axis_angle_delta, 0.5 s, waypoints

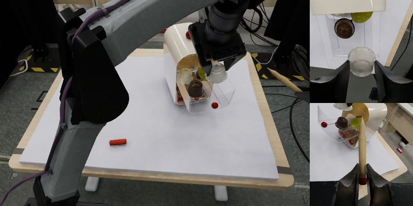R 257 -227 195, 51 86 1, 79 -47 39, 11. L 303 -31 220, 47 -3 -88, 26 -95 17, 43. Camera -116 73 557, 66 7 -75, 8 -100 -3

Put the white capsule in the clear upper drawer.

right position: 0.0 0.0 0.0; gripper: 0.0
left position: 0.1 -0.5 -5.2; rotation: 0.76 0.65 -0.02 7.2; gripper: 3.1
